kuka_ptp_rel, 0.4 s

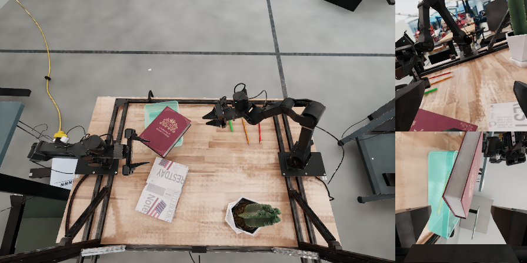R joints -38 110 47 43 -45 68, 185 -32 127, -14 95 -26, -15 24 96, 80. L joints 5 1 0 1 -1 19, -4 217 199, -1 -100 -2, -94 1 -34, 80. Camera -253 10 916, 43 0 -90, 1 -100 0

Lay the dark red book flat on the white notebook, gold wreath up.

R: PTP_REL {A1 -0.08, A2 4.97, A3 4.41, A4 0.58, A5 -1.46, A6 3.38}
